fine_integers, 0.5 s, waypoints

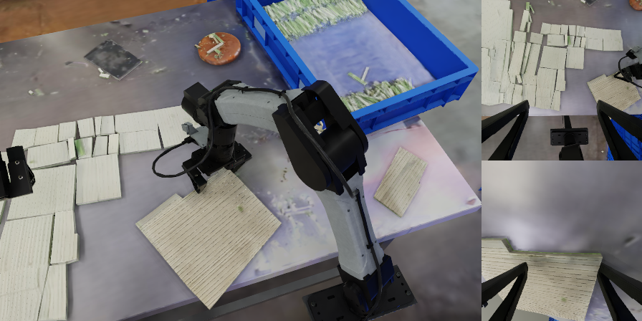R 348 -55 23, -8 18 -98, 35 -92 -19, 98. L 271 289 306, 44 -3 -90, -2 -100 2, 98. Camera -109 31 813, 52 -17 -84, -31 -95 0
34768,-5498,2288,-29030,-5355,659,9820,27081,28854,30622,30368,-246,7062,9820

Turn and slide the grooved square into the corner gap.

34619,-4911,2350,-28929,-5679,756,9820,27083,28853,30635,30366,-248,7070,9820
